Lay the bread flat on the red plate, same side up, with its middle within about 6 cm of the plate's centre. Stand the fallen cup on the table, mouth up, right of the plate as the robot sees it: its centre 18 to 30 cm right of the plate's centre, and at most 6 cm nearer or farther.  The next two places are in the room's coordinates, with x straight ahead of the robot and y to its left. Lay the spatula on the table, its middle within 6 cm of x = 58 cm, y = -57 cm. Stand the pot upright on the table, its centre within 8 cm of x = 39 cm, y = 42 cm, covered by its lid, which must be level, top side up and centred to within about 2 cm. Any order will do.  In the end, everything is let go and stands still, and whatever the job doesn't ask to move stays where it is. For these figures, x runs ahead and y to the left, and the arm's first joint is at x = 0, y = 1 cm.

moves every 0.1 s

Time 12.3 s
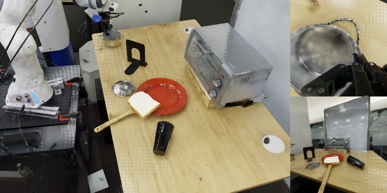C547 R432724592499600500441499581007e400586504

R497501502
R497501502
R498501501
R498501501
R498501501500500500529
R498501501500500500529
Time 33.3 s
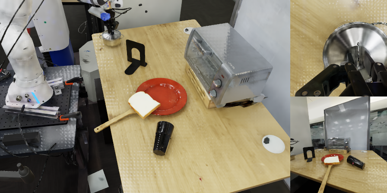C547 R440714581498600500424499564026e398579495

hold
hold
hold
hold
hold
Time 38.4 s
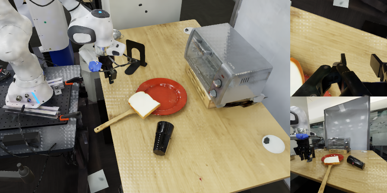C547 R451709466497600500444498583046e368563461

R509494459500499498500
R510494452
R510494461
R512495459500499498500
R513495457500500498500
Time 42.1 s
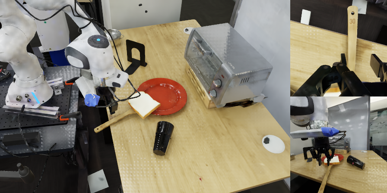C547 R458708419498600501449498586046e380565454

R515525509504500492500
R517528508503500491500
R518534506502499491500
R517533505501499491500
R518530504500499492500
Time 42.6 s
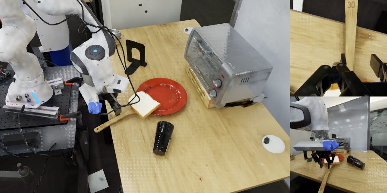C547 R463717425509599510449495586046e389568454

R516526500499499493500
R512522496498499495500
R508519492497499497500
R505515490497500498500
R504513491496500499500
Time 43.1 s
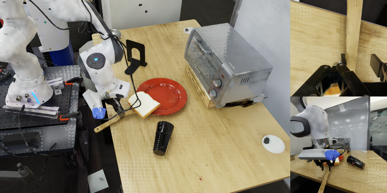C547 R467725427512598513447495585046e398571454

R504512491496501499500
R503512492496501499500
R503512492496501499500
R502510491496500499500
R501507490496500499500
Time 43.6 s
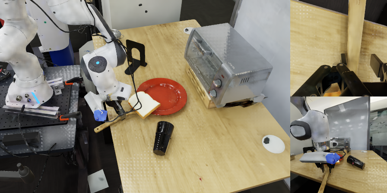C547 R467728427513598513447495585046e401573453

R501504490496500499500
R501502490495501499500
R500501491495501499500
R500501491496501499500
R499501494497501499500
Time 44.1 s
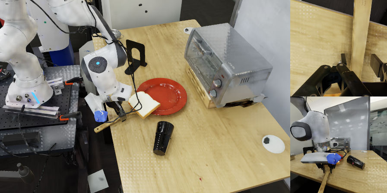C547 R468729425513598511448498585046e402574453

R498501496
R498500498
R498500500
R498499500
R498499501
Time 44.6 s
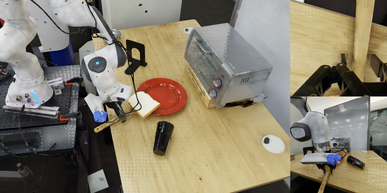C547 R468729425514599509448499585046e403574453

R498499501
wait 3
R500498500
R500498500
R500498500
R500498500
R501498501
R501498501
hold
hold
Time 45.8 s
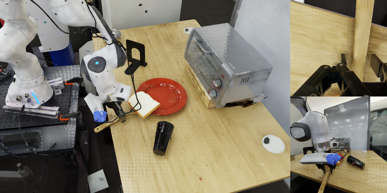C547 R468729425514599509448499585046e403574453

hold
hold
hold
R499500501500500501460
R499500501500500501460
R500500500500500501460
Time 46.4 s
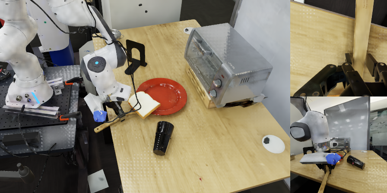C547 R468729425514599509448499585027e402574453

R500500500500500501469
R500500500500500501479
R500500500500500501480
R500500500500500501480
R499500501500500500480
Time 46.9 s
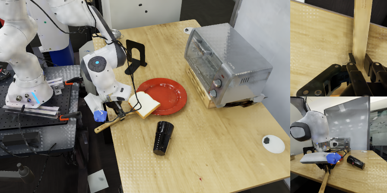C547 R468729425514599509447499585021e402574453

R499501501
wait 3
R504490504500501501490
R510479508499501502490
R520472515496500507490
R528469521493500510490
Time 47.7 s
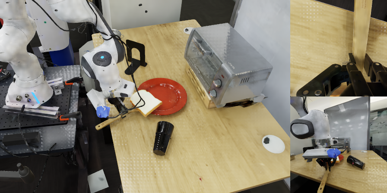C547 R470725427509599506447499585021e400572455

R526475519494500509490
R531478518493501511490
R533481516491501513490
R532484510491501513490
R536484510490501514490
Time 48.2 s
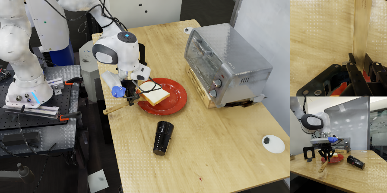C547 R479715437495600498447499585021e399571461

R538485510488500517490
R533491504489500514490
R531492502488500515490
R527492499488500517490
R525490498487500519490
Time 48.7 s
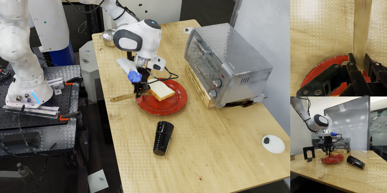C547 R486710442479597488447499585021e404574465

R526488498486500519490
R519492495488500515490
R511497491490499511490
R498502484493499507490
R488504479495500504490
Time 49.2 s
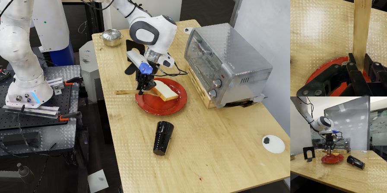C547 R488705441463590477447500585021e411580469

R479503477497500503490
R473503477
R469501479
R468500480
R469497481501498496490
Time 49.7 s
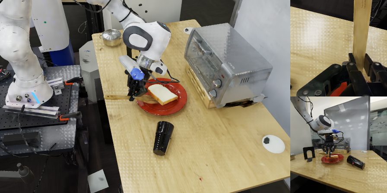C547 R477706433458587475449500586021e408577467

R472496483502498495490
R477496486502497494490
R478487486506497488490
R477479485510497481490
R483480488509497484490
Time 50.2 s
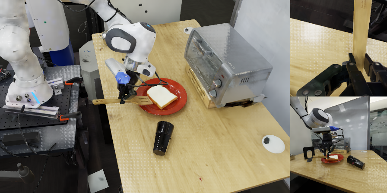C547 R468703426467592480450501586021e397571462

R488483493506497488490
R496490499503496493490
R503497501501496495490
R506501500500496497490
R507502498500496497490
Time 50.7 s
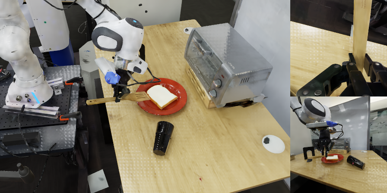C547 R465700426473595484449501586021e387567458

R506501498500497498490
R504500497
R502500497
R501500497
R501500498
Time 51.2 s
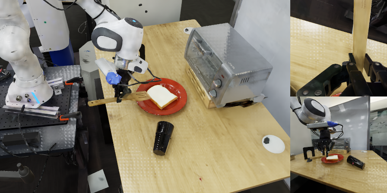C547 R466700426475595483447501585020e387567458

hold
hold
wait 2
R509500487502500497490
R518500475504501493490
R524500464506502490490
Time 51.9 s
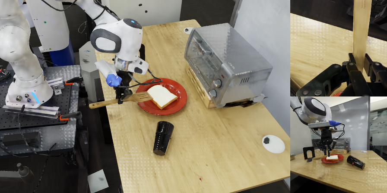C547 R469700422480597484447502585020e387567457

R521502470505503492490
R523503469505503493490
R526505470506502493490
R531505466506502492490
R526505471505502494490
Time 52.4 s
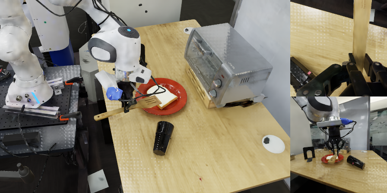C547 R476699410490599491449502586020e391568455

R526506468504502495490
R529506467504502495490
R532506463504502494490
R527506471503501495490
R528507470503501496490
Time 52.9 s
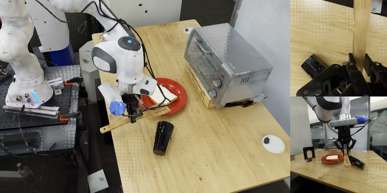C547 R484699397497600495450502587020e399572453

R531507470503501497490
R535507465503501497490
R529507472503501498490
R528508472503501500490
R529508472504500500490
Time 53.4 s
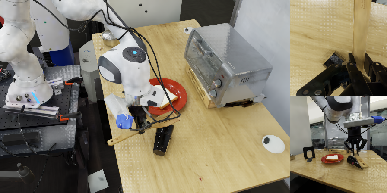C547 R493700384501600495451505587020e407578449

R532507469504500500490
R527507476504500501490
R528508474504500501490
R531508473504500501490
R534508469505500500490
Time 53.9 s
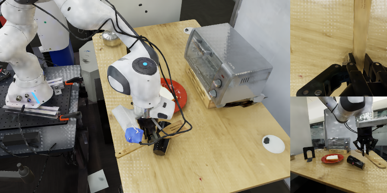C547 R500700373502600495451505587021e415584444

R529507476505500500490
R529508475505500500490
R531508473504500500490
R535508470504500500490
R530508477504500500490
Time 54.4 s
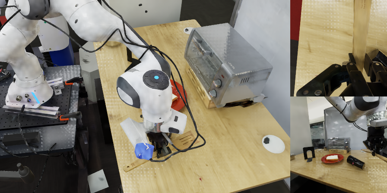C547 R508701361502600496452504587021e421594437

R531514477504500500490
R532519476505499500490
R535522472505499500490
R529519480504499500490
R525530487504499499490
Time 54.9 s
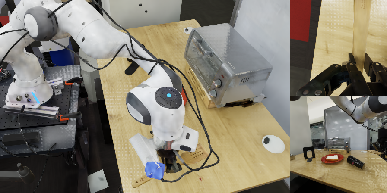C547 R517705348503600497452504588021e427609427

R522540496504499500490
R520546500504499500490
R517540503504499500490
R514536504504499500490
R513531505503500499490
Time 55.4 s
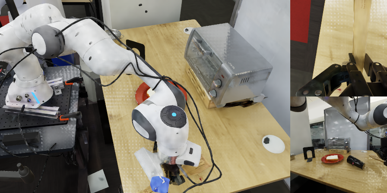C547 R519718345502600498452503587021e430621422

R513527506503500499490
R512524506503500498490
R513521506503500498490
R512519506503500498490
R512517506502500498490
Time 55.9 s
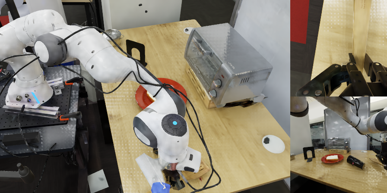C547 R520725344501600498451502587021e431626420

R512516507502500498490
R512516507502500498490
R512516507502500498490
R512514507502501498490
R511511507502501498490
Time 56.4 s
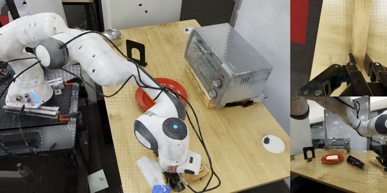C547 R520728344501600499451502587021e431629420

R511509507502501498490
R511507508502501498490
R511506508502501498490
R510506509502501498490
R508506507
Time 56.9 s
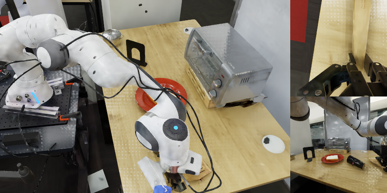C547 R522729345502600500451502587020e431631419

R505505505
R502502503
R501500502
hold
R499498501
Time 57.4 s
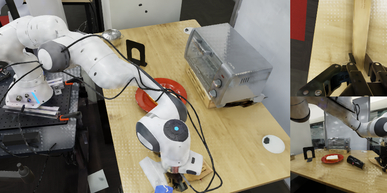C547 R523730346503600500451501587020e431632419

R498499501
R497499500
R497499500
R497500500
R497500500
R498500501
R498500501
R498500501
R498500501
R498500501
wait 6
